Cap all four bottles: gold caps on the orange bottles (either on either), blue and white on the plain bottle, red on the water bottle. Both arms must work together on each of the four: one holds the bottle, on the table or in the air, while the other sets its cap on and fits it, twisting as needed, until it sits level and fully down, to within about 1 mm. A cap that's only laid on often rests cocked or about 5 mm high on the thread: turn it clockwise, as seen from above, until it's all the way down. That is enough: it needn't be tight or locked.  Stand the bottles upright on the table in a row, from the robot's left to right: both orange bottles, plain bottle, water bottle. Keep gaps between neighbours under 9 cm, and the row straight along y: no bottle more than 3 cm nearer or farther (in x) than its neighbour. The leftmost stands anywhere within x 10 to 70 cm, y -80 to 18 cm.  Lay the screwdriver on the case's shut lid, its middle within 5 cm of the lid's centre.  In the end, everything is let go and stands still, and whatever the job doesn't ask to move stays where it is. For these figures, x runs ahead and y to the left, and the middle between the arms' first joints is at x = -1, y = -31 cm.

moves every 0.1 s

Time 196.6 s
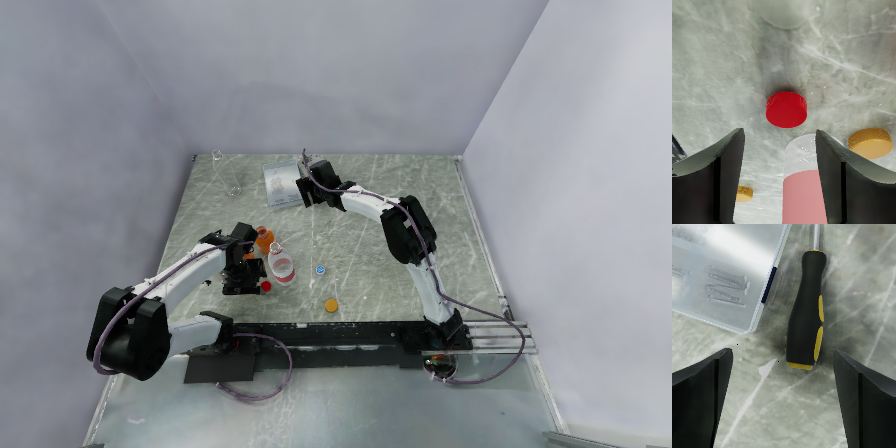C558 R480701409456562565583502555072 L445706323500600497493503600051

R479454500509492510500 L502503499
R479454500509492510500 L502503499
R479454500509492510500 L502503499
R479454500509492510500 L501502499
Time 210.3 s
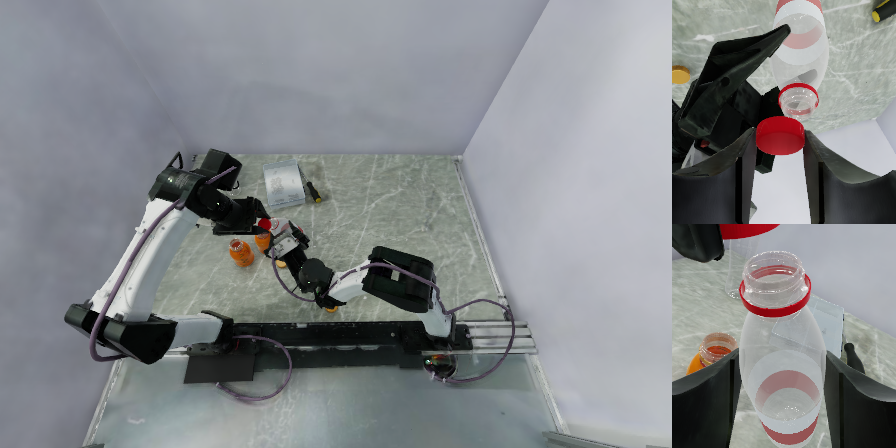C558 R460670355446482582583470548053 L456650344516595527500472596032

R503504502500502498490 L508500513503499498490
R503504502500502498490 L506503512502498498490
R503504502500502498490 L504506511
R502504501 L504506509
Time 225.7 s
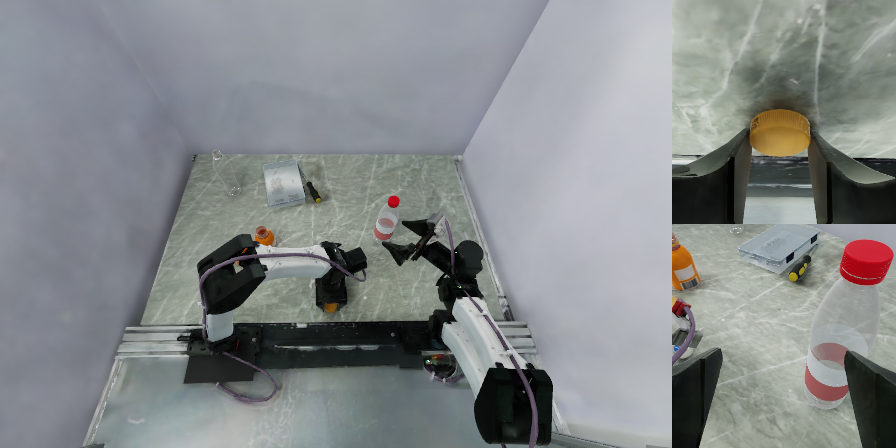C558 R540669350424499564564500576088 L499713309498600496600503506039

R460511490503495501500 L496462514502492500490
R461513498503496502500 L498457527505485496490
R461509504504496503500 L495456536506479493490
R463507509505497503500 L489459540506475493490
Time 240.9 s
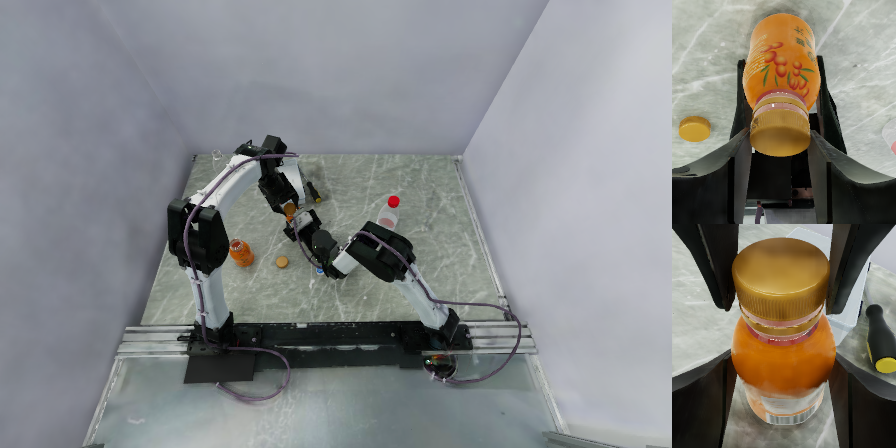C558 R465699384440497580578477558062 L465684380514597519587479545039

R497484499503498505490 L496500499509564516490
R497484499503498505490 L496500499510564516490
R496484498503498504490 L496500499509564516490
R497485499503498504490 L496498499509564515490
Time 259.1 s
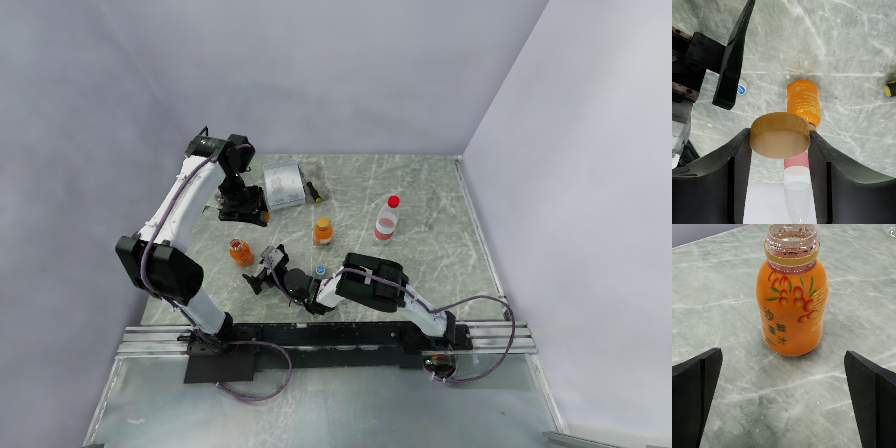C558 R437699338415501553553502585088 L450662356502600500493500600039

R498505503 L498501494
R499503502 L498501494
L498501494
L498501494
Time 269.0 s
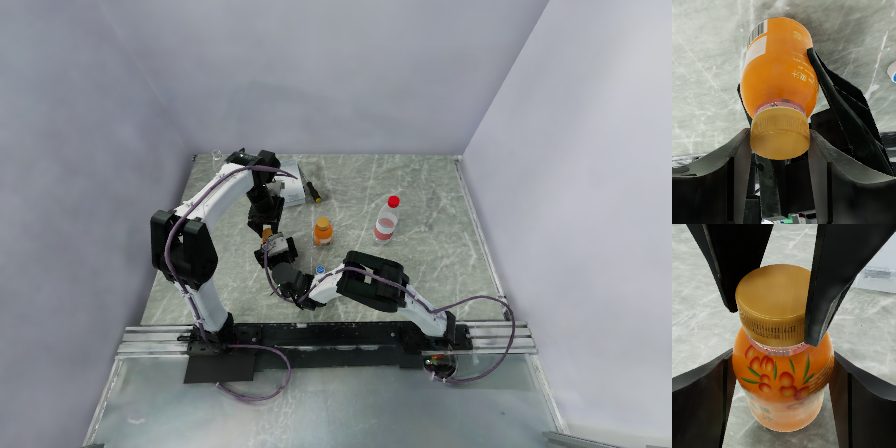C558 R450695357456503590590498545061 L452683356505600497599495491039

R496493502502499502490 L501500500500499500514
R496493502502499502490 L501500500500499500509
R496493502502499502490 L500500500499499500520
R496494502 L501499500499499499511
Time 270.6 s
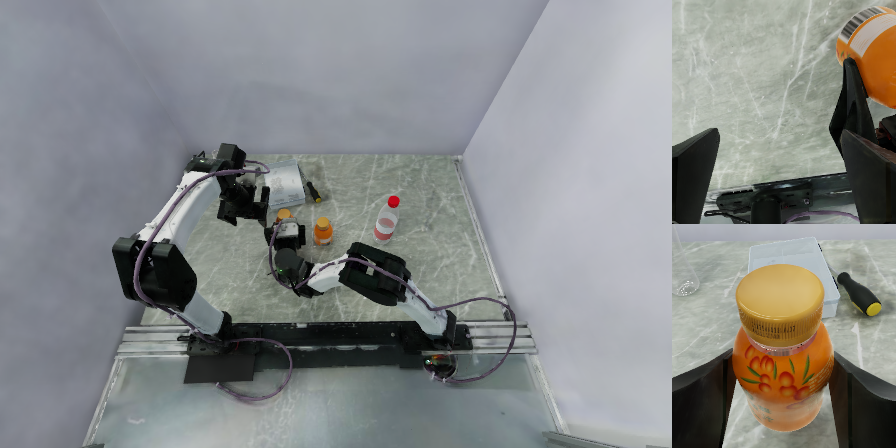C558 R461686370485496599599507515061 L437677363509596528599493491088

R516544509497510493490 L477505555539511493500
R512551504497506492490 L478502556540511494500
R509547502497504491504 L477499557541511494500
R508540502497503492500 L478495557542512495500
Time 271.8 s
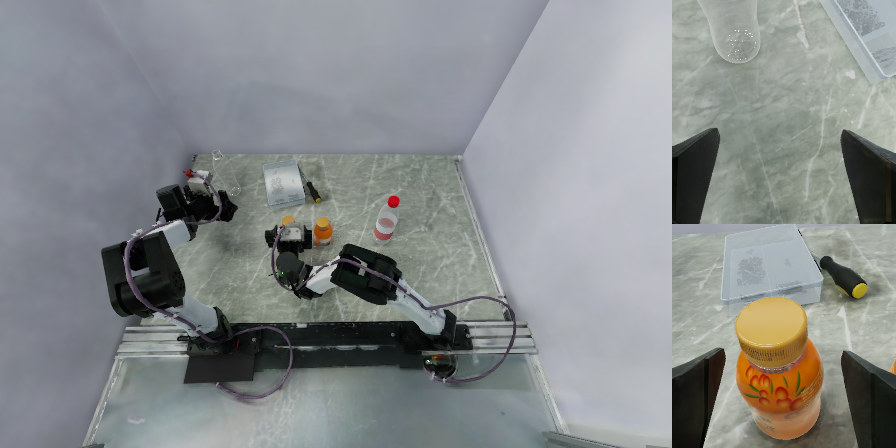C558 R464694371492496600599507509084 L408689389524545586597490478088

R506516457495501489500 L480463530535511500500
R506513453494498486500 L484462525532510500500
R510509463492494483489 L488464519528510500500
R514510475490491479489 L491467516525509500500
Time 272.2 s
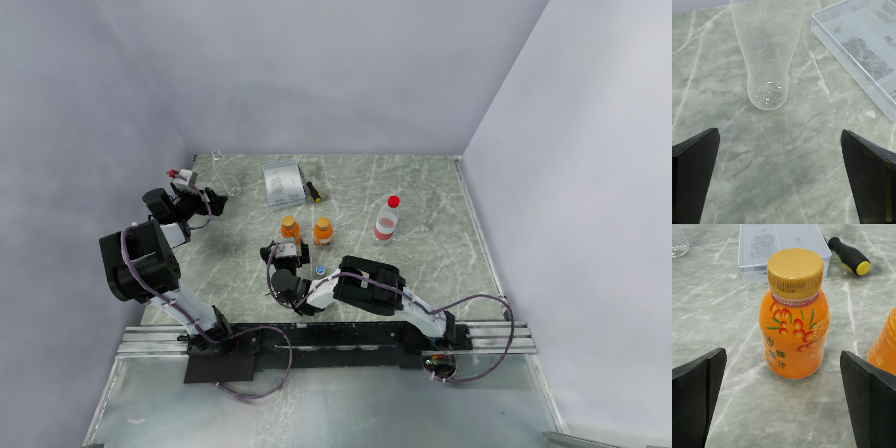C558 R463694357486500599599500514078 L399684396528520594596493473088

R518516485488488476482 L493471514522508500500
R517522489486485473490 L494472515520507500500
R518528490485482471489 L497476516516506501500
R520531491484482469495 L498480518513505502500
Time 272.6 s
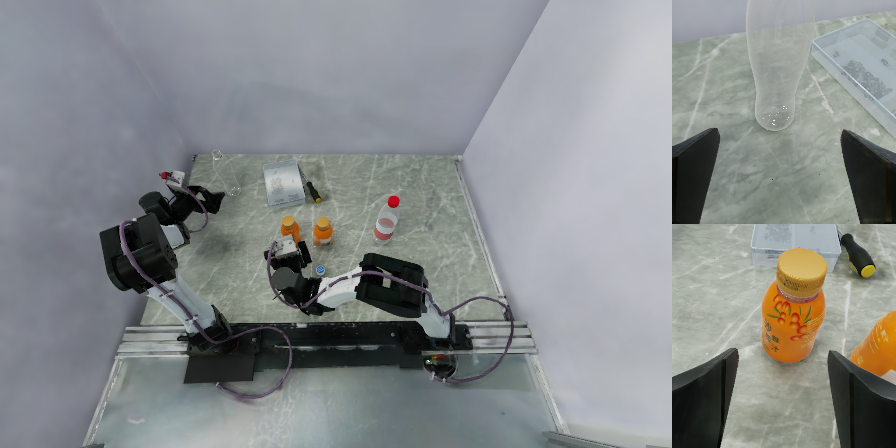C558 R465691353472511595595487529062 L397682399531509595595492470088

R522532492484481469500 L501481518511505503500
R522533491484481469500 L503483518510504503500
R523533489483480469500 L504486516508504503500
R524533488483480468500 L505488516507504503500
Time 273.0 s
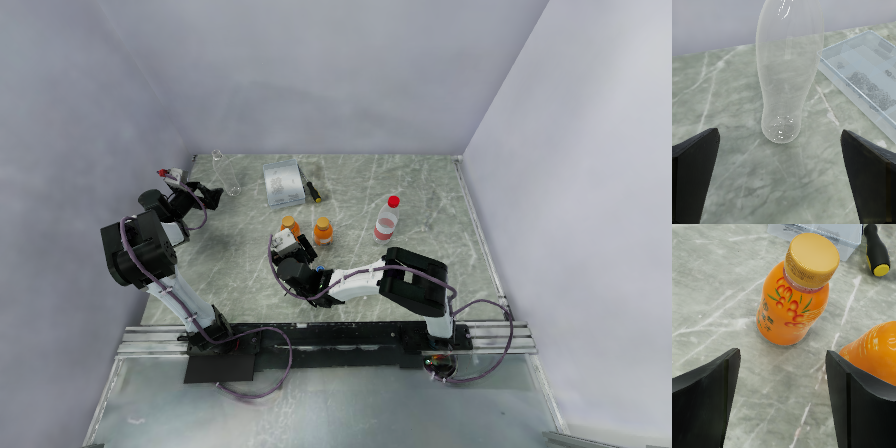C558 R467692351459527587584475547060 L396680402531506595595493469088

R525533486483480468500 L506488515507504504500
R527533486483480467500 L506489513507503504500
R528534485483480467500 L504490510506503504500
R528532485483480467500 L503490509506502503500
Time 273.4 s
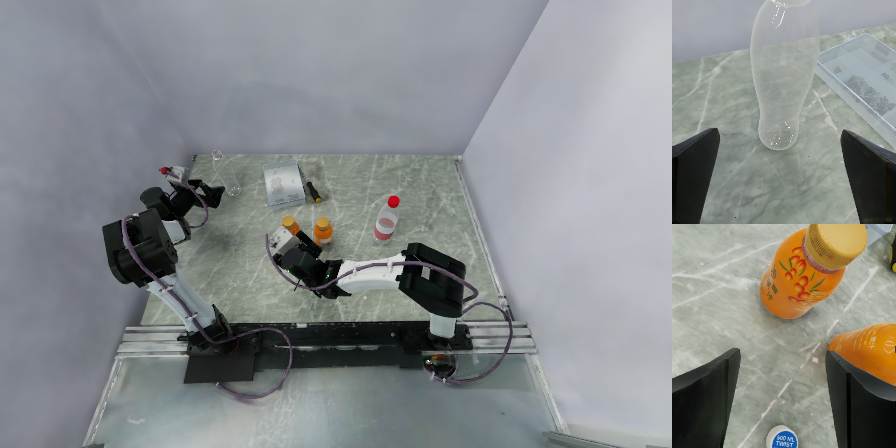C558 R471694349453544576570466563060 L397680403532506594595493468088

R526527485484480469500 L502490508506502503500
R524521485484480471500 L502490508506502503500
R523516485484480472500 L502490508506503504500
R525516485484480472500 L502490508506503504500
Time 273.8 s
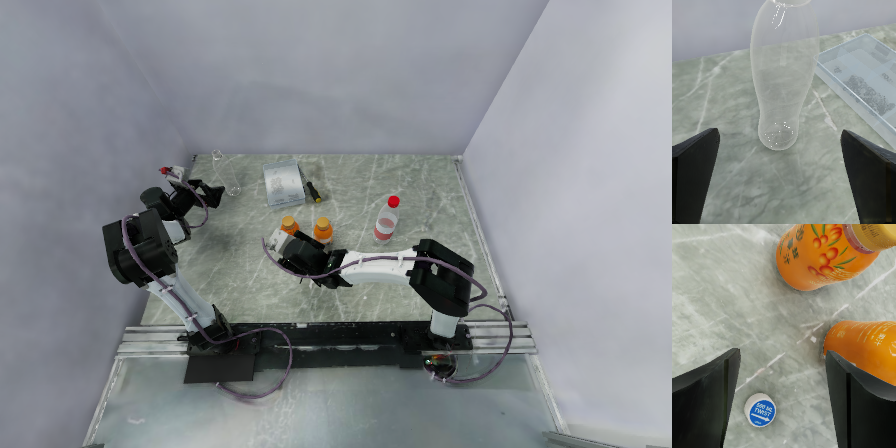C558 R475697346452564559546461580060 L397680403532506594595493468088

R526516485483480472500 L502490508506503504500
R528517484483480472500 L502490508506502504500
R529516483483480471500 L501490509506502504500
R530517482483480471500 L502491508506502503500
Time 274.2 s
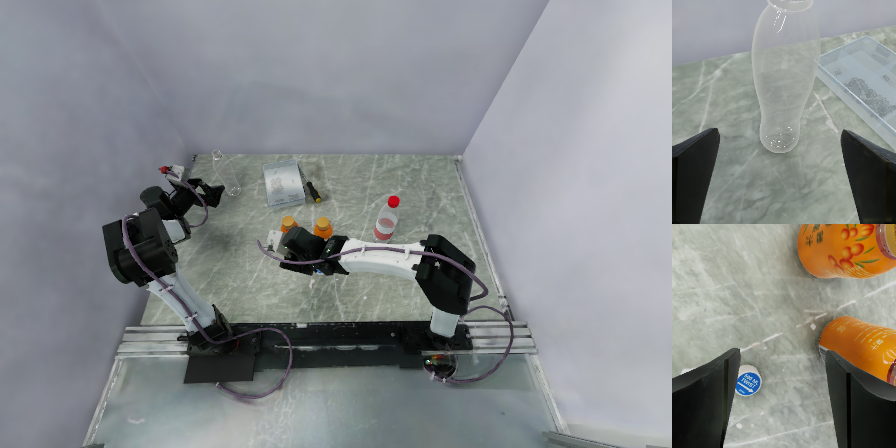C558 R478695345454578544523463590060 L397679404532505594594494468088

R531520482482480470500 L502492506505502503500
R533525481481480469500 L502493505505502503500
R536530481481480467500 L502493505505502503500
R538531480480480466500 L502493505505502503500
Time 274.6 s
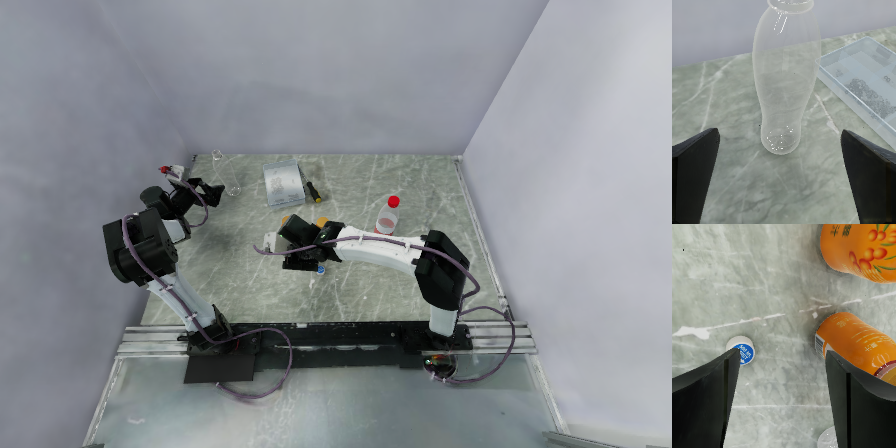C558 R480694344461587531503468595060 L397679404532505594595494468088

R538529479480480466500 L502493505505502503500
R538525479480480467500 L502493505504502503500
R537523480481481467500 L502494505504502503500
R537522480481481468500 L502494505504502503500
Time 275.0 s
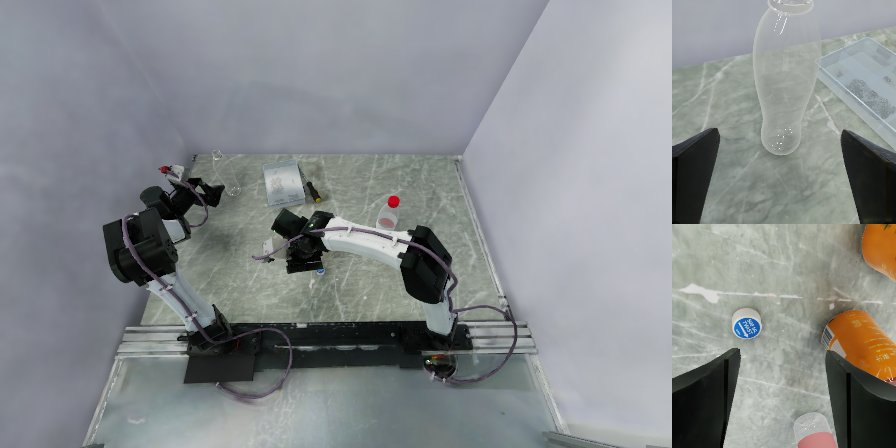C558 R484695342477596514477481595060 L397679404532504594595495468088

R531528483483483472500 L502494505504502502500
R528533486485486476500 L502494505504502502500
R526531487487491480500 L502494505504502502500
R525530489489495483500 L502493505504502503500
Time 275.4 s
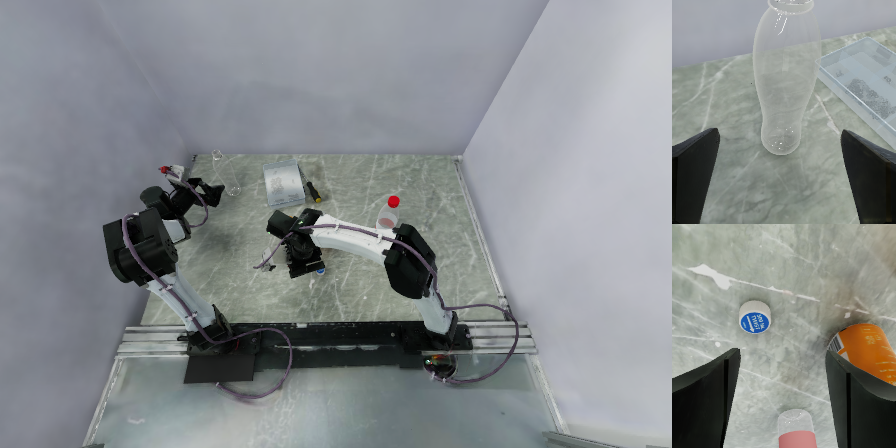C558 R485699340488599505463491592060 L397679404532504594595495468088

R523527489491498486500 L502493505504502503500
R522525490492499487500 L503494504504502502500
R522527489492500487500 L503495503504502502500
R523530489492500487500 L503495503503502502500
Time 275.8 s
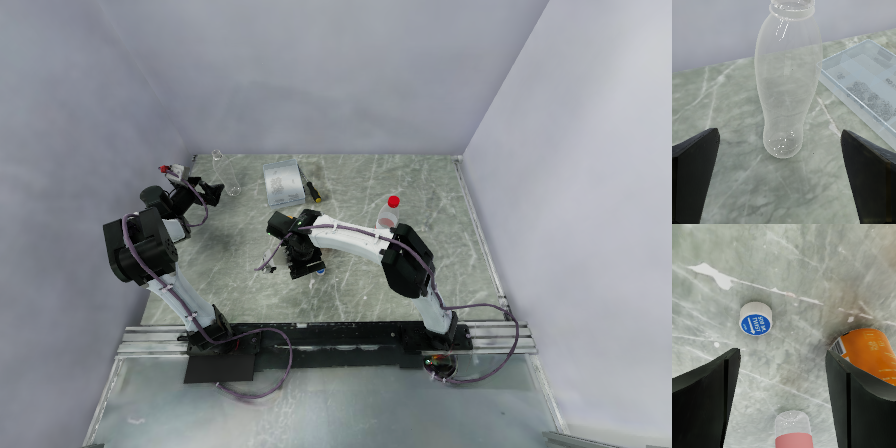C558 R486701340490599505461492592060 L396678405532503595595496468088

R523531489492501487500 L503496503503502502500
R524530489492501487500 L503496502503502502500
R525530488492501487500 L503496502503502502500
R525529488492501487500 L503496502503502502500
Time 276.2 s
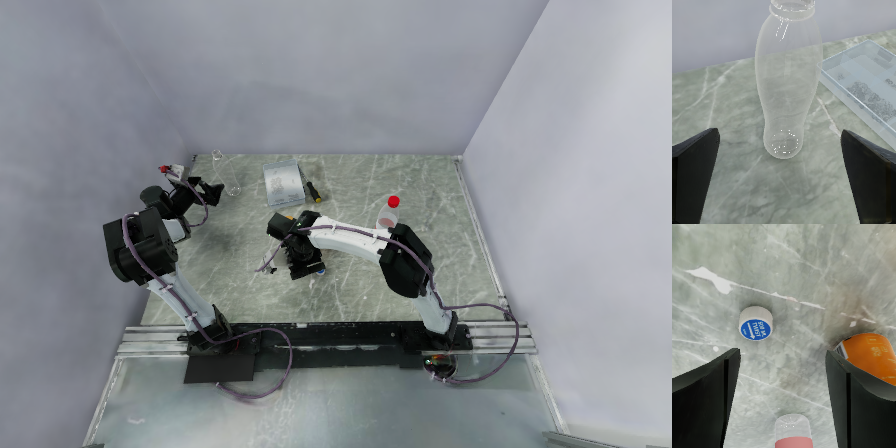C558 R486702340490599504460492592060 L396678405532503595595496468088

R525527488492501487500 L503496502503502502500
R523525488492501488500 L503497502503502502500
R523524489492501488500 L503497502
R523524488492501487500 L503498502
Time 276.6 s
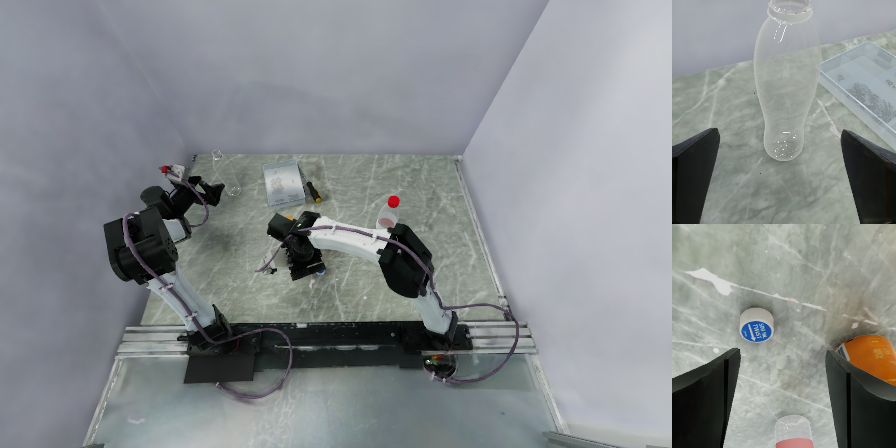C558 R486703340490599504460492592060 L397678405533502594594497467088

R524524488492501487500 L502497501
R524524488492501487500 L502497501
R524524488492501487500 L501498501
R524524488492501487500 L501498501
R524523488492501488500 L501498501
R524523488492501488500 L501498501
R524523488492501487500 L501498501
R524523489492501487500 L501498501
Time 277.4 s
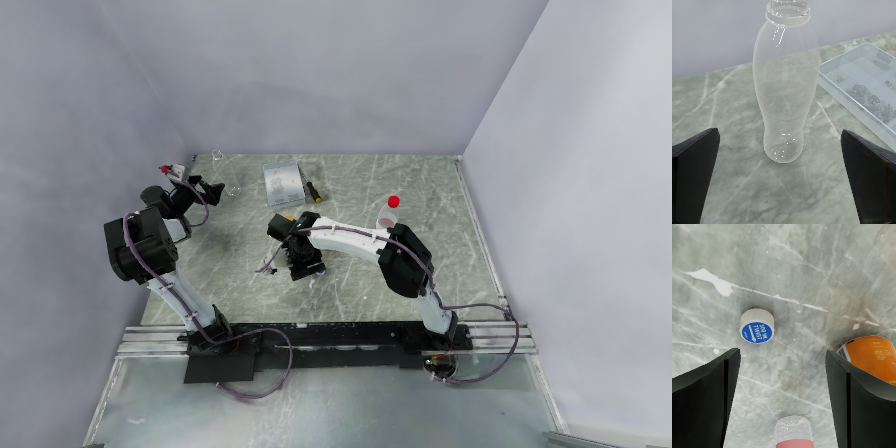C558 R486703340490599504460493592060 L397677405534502594594498467088

R524523489492501488500
R523523489492501488500
R523523489492501488500
R523523488492501488500
R524523489492501488500
R524523489492501488500
R524523489492501488500
R524523489492501487500
R524523488492501487500
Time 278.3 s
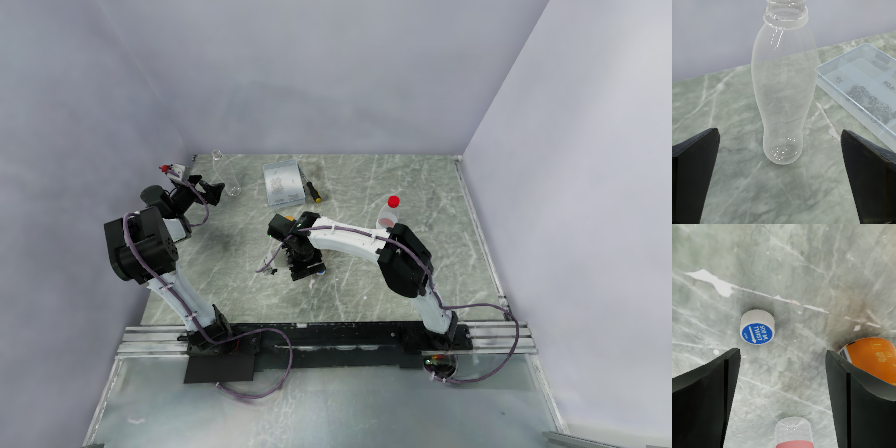C558 R486704340491600503460493592060 L397677405534501594594498466088

R523521489493501488500
R521516489494501489500
R520513490494501490500
R519513490494501490500
R519513490494501491500
R519513490494501491500
R519513490494501491500
R519512490494501490500
R520512490494501490500
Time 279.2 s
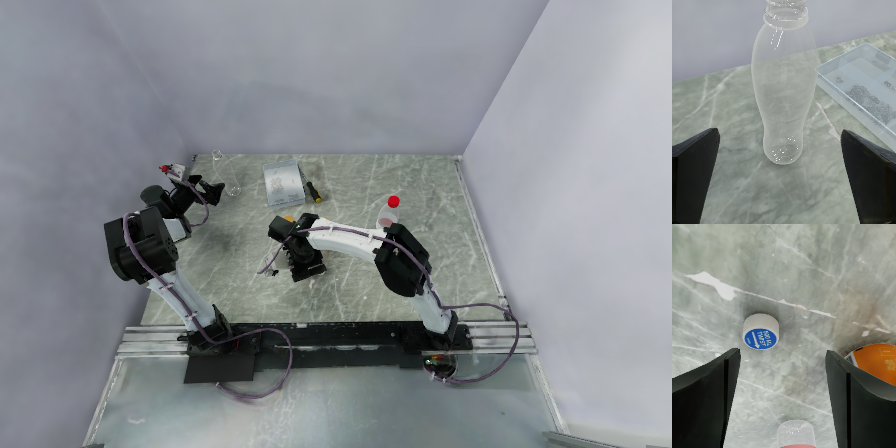C558 R487706340493600502460496592060 L397677405534501594594498466088

R518512491495501491500
R516510492495501492500
R515509492496501492500
R515509493496501493500
R515509493496501493500
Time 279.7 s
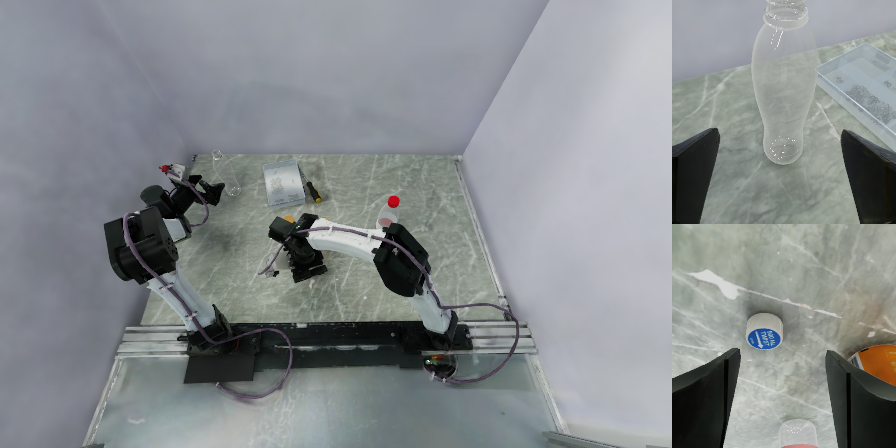C558 R488707339495600501460497592060 L397677405534501594594498466088

R514511492496501493500 L501501504499499499500
R513512491497501494500 L503502509
R513516490497501494500 L507503521
R514519488497501495500 L510504530
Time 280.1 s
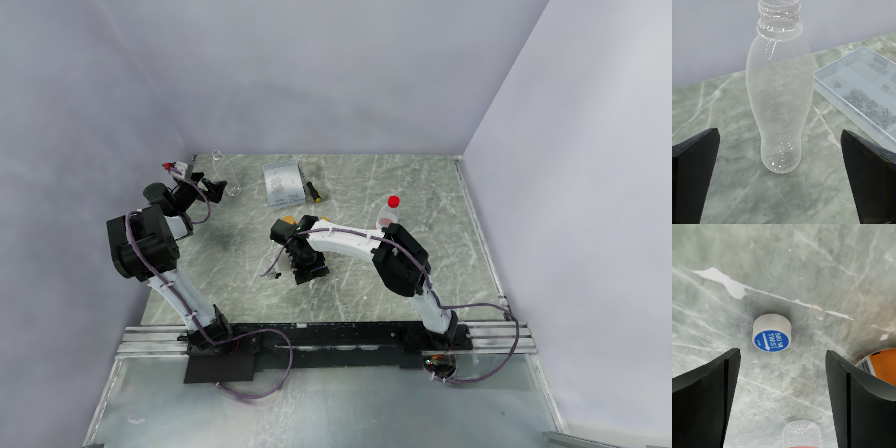C558 R490709338497600500460499592060 L399677409536500593593500464088

R511520489497501496500 L511505535497498499500
R508520491498501497500 L510506535497497498500
R505518494498501498500 L506507528496497498500
R504519495 L502509521496496498500
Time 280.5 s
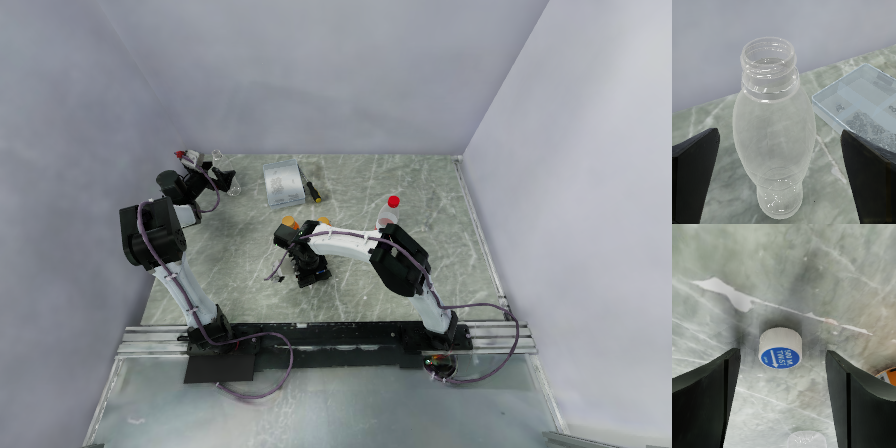C558 R492713338498600499460500592060 L404676420538499593593501462088

R505519494498501497494 L498510512495496498463
R507520493498501496494 L496508506496496498463
R508518493498501495469 L496507502496497498460
R508518495498501495473 L496506501497497498479
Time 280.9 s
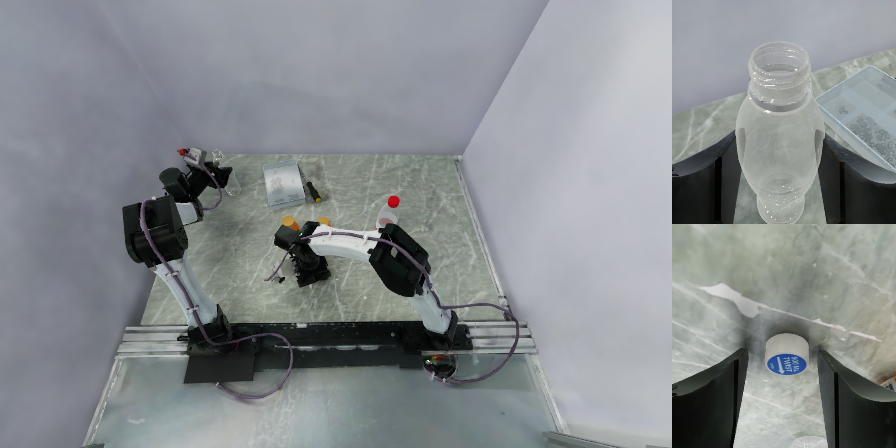C558 R492714336498600497461502592039 L405677422537500593593500463049

R506517496499501496464 L496506500497497498484
R506515498499500496482 L496506500497497498485
R506514498500500496485 L496507500496497498485
R506514498500500496485 L496507500496497498485
R507510497499500495485 L497502499496497498490
R509507496499500494490 L499496498496497498490
R509495497499501494490 L508487498497498499490
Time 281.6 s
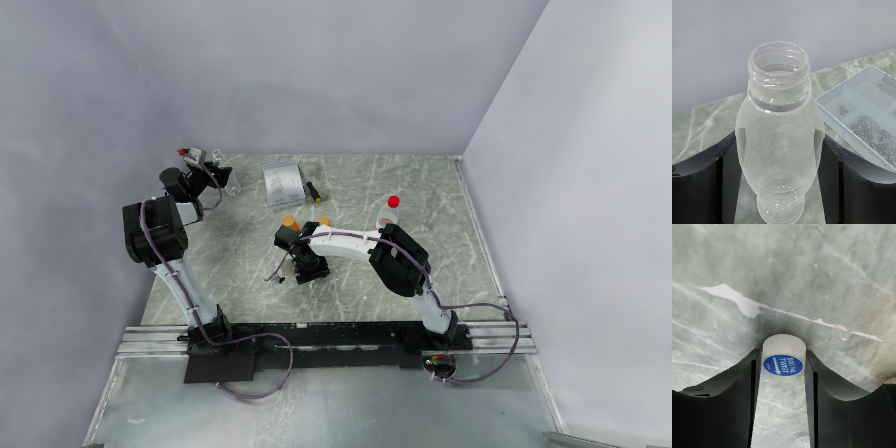C558 R492714336498600497461502592028 L404677422536500593593500464049

R507483498499501494490 L516478497498498500490
R508471502500504496490 L529472497
R509462505501507499490 L537467496501499501490
R522460505501512500490 L540467495503499502490
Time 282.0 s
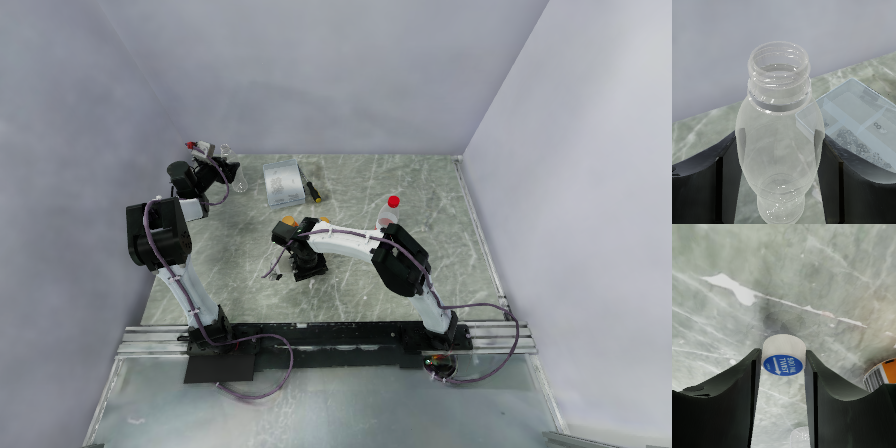C558 R491710337497600498463501593028 L414670423539500592592501461049

R533456505502517501490 L539473493502499502490
R540451507502521503490 L536480491501499502490
R544454504502522503490 L534482491500499501490
R545459501501522502490 L534482490501499501490
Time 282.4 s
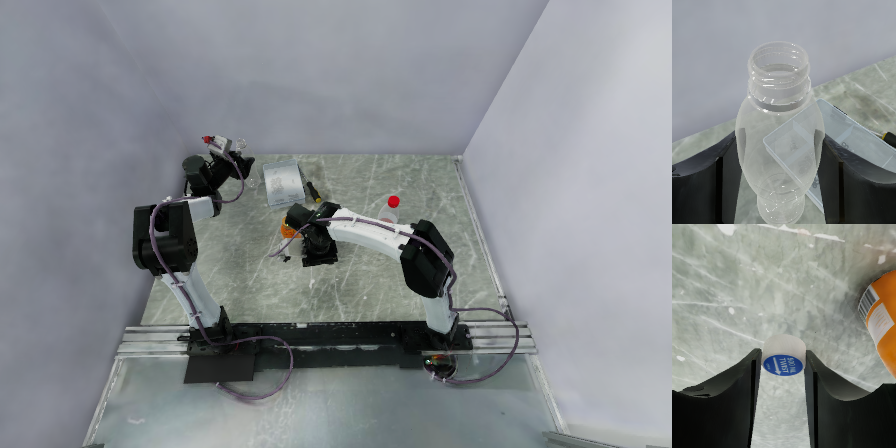C558 R499696341489599503480495598028 L429664422542498591591504458049

R544464498500522502490 L535481489501499502490
R542465497499521502490 L537481487502501502490
R541465497499521502490 L537481486502501502490
R539465496499520502490 L536483485502503502490
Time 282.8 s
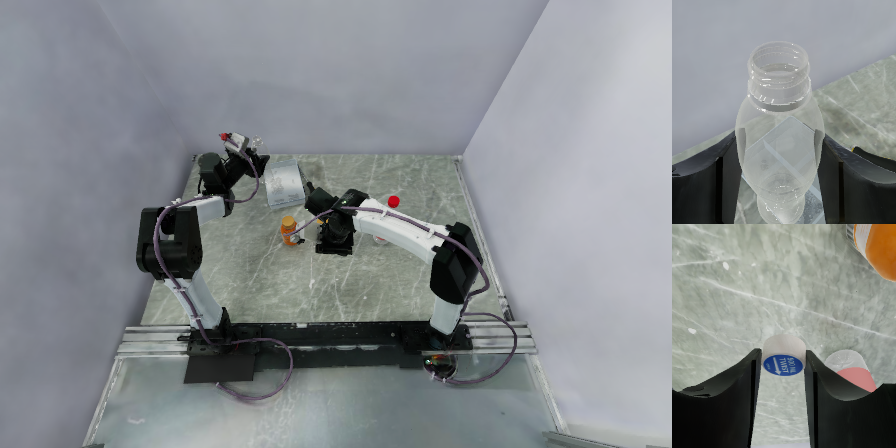C558 R509685344484598508499492600028 L443659420547496588588507453049

R537467495498520503490 L536486484502503502490
R535469493498519503490 L536487483502504501490
R533470492497518503490 L537488482502505501490
R530471491497516502490 L537489480503507501490
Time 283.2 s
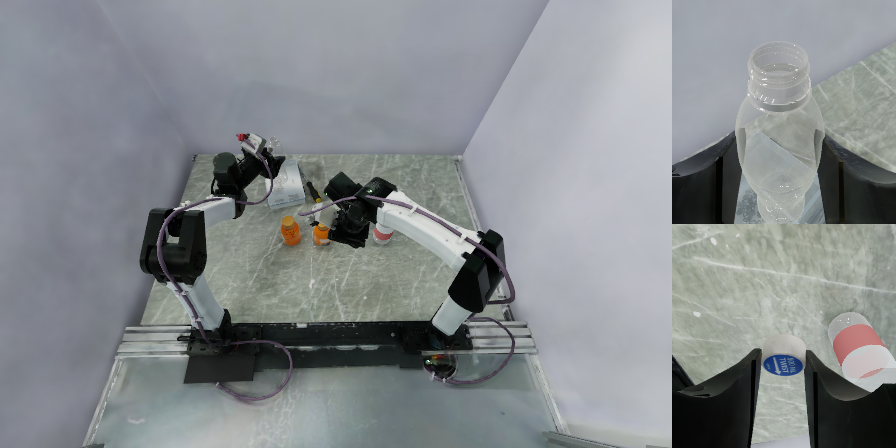C558 R517675346479597513516491598028 L457657417555495584584510446049

R527472491496515503490 L536489478504508501490
R524471492497515503490 L536490476504508501490
R522467494498515505490 L537489475505508501490
R519466495499514505490 L537487473507508501490
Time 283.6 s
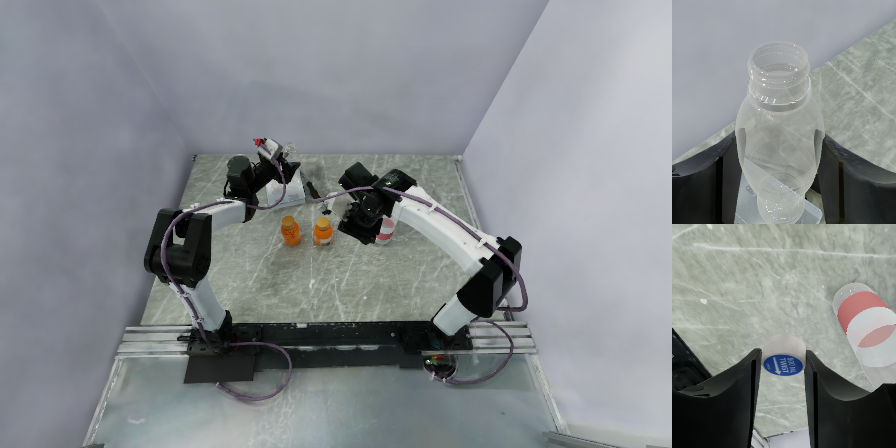C558 R522670346478597514528492596028 L468658413562496579578511439049

R518467494499513505490 L537487471508507501490
R517469494499512505490 L535488470508505500490
R517471493499512504490 L534489470508504500490
R516473494498512504490 L531489470508501500490
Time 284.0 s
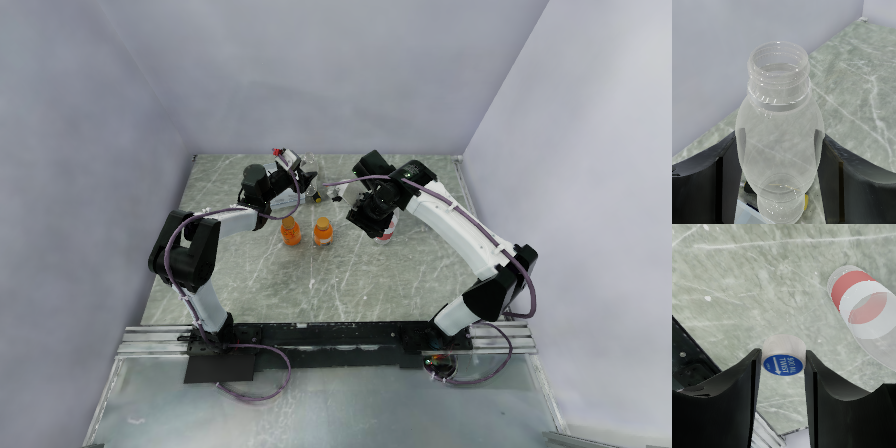C558 R526662347475595518539493592028 L483659405570494571571514431049

R514474494499511503490 L528489470508498499490
R513476494499511503490 L526490470508495499490
R512478494498510502490 L525490471508493499490
R512479494498510502490 L524490472508491499490
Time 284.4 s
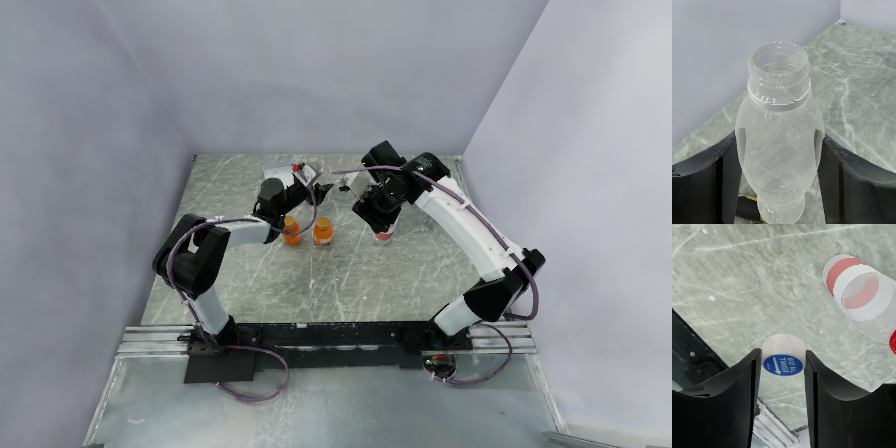C558 R529655347473594521548494588028 L497661394573493568568519429049

R511479495499510502490 L521491473508488498490
R510483495499509501490 L519491473508486498490
R509485495498509501490 L517492473508485498490
R508486497498508500490 L515492474508484498490
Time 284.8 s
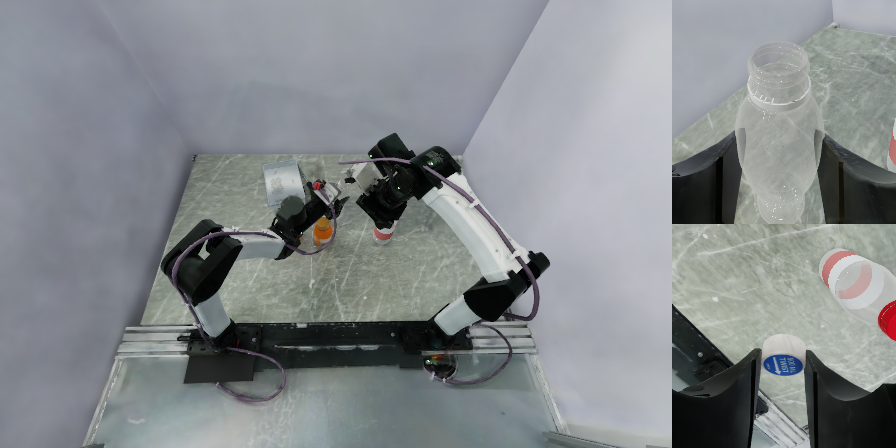C558 R531651348472593524553494584028 L509663383569490571571523434049

R508487498499509499490 L513494475507483498490
R506491499498508498490 L512499475506481499490
R505495500498508497490 L512506476504480499490
R504498501497508497490 L512513476503479501490
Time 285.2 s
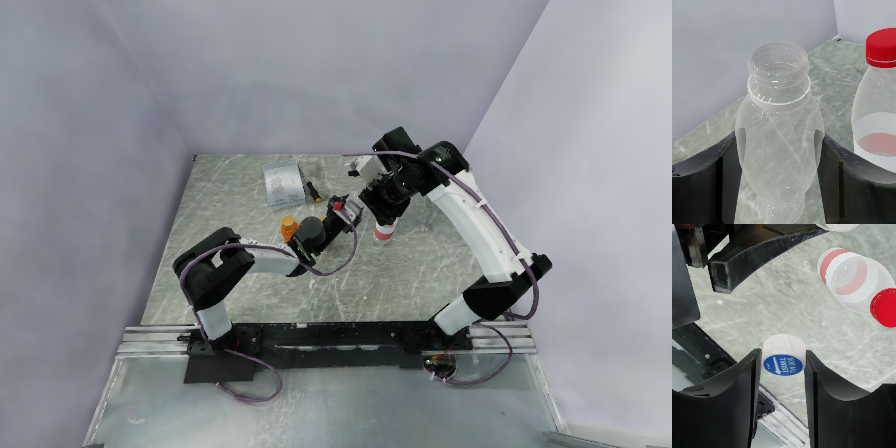C558 R531647348471592526557495582028 L520662372562485577577527443049

R504499502498508496490 L511515477503478501490
R505500501498506496490 L501506489503481500490
R504500502499506496490 L500498492503483498490
R503500502499505496490 L498492495503484496490
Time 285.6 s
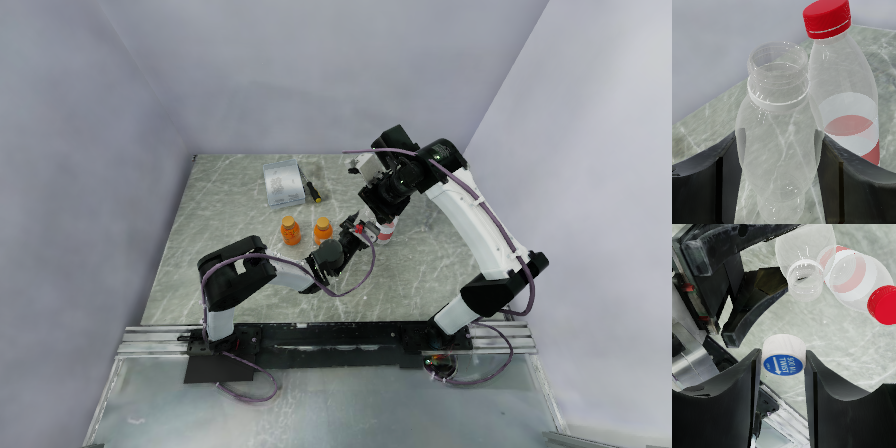C558 R531647349473593526560495580028 L526668365553486583582532453049

R501500503500505497490 L502492493503485496490
R502500503500505497490 L502497492502489497490
R501504504500505497490 L502501492502492498490
R500507505500504497490 L498502497501493498490
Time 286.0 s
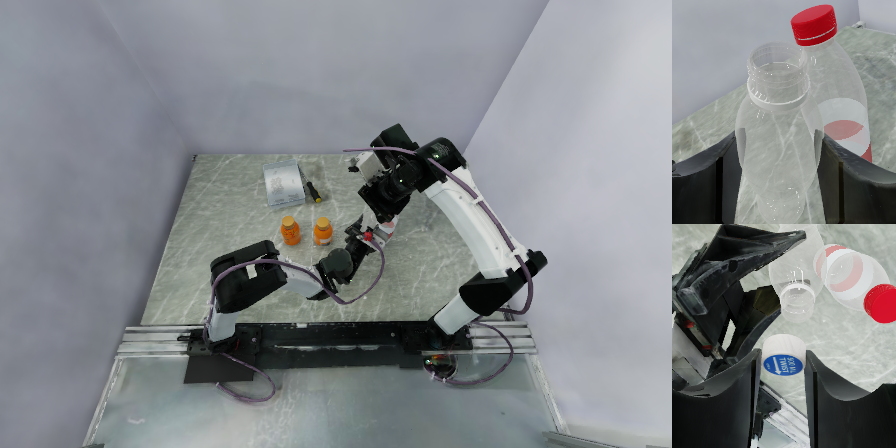C558 R531647350474593527562494578028 L529668362547484587586532460049

R499509506500504498490 L498502499501493498490
R498510507500503498490 L500502497501495498490
R499511506500503498490 L500500497501496498490
R500511505499503497490 L498500499500497498490
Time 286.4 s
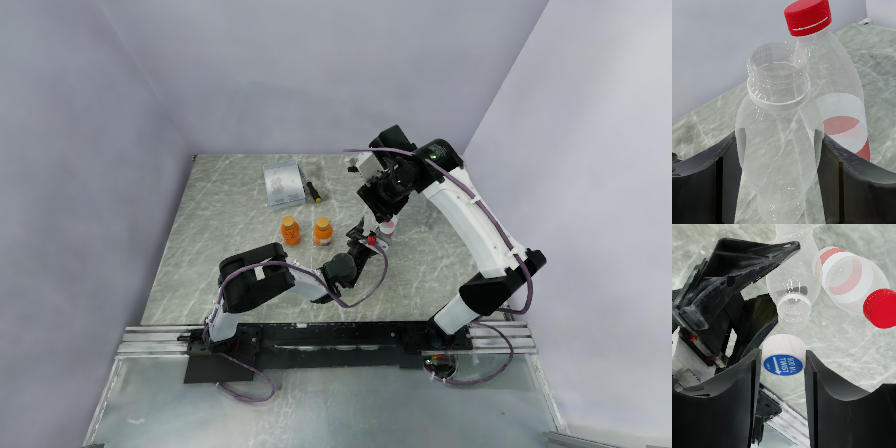C558 R530648350474593528563494578028 L530670360544484588587533463049

R500512504499503497490 L496500502500497498490
R501513503499503496490 L496501502
R501513503498503496490 L497501502
R501510502499503497490 L497501502
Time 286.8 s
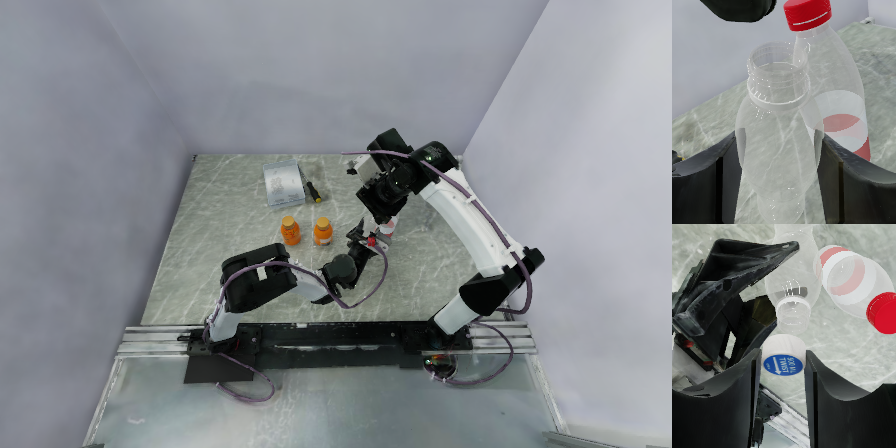C558 R531650351475593527563494577028 L530671360543483589587532463049

R501507502499502498490 L497499502
R501506502499502498490 L497497502
R501505501500502497490 L497497502
R501505501500502498490 L497497502
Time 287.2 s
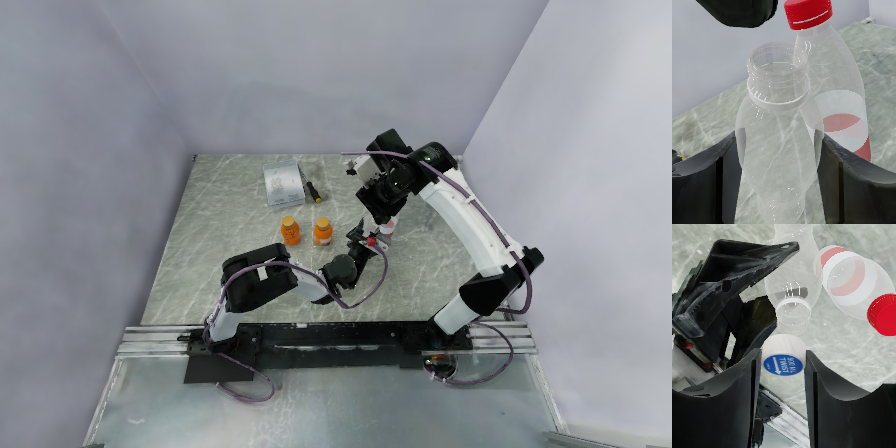C558 R530651351476593527563494577028 L529671360543483589587532464049

R501505501500502498490 L497498501
R502504501499502498490 L498499501
R502503501500502498490 L498499501
R502502501500502498490
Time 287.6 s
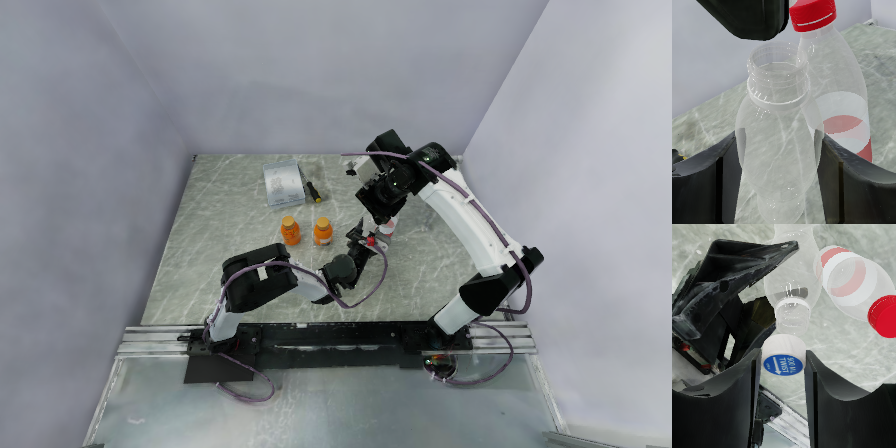C558 R530652351476593527563494577028 L529671361542483589588531465049

R501503500500502498490
R501502501500502498490
R501502501500502498490
R502502501500502498490
R502502501500502498490
R502502501500502498490
R502502501500502498490
R502502501500502498490
R501502501500502498490
R501502500
R500502500
